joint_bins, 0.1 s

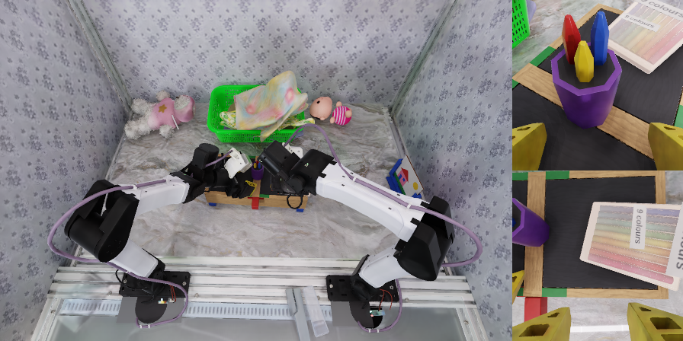R joints 52 85 75 -59 20 49, 252 -77 177, 49 4 -87, -2 -100 -6, 35. L joints -31 88 42 9 30 18, 311 34 113, 37 -78 -52, -90 -44 3, 70. Camera -171 -8 869, 56 2 -83, 3 -100 -1

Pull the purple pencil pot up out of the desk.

128 128 128 128 128 128 96 127 130 129 130 127 127 191
